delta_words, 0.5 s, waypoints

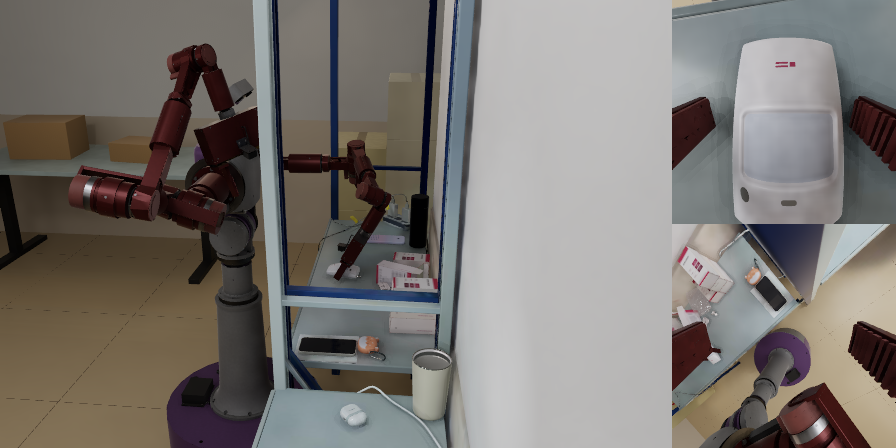R -196 382 1331, 29 96 -1, -72 21 -66, 92. L 20 832 1830, -45 88 14, 28 -1 96, 92. Camera 854, 0 34 94, 100 0 0

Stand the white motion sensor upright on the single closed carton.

R close 8 L right 2 ccw 1 close 8
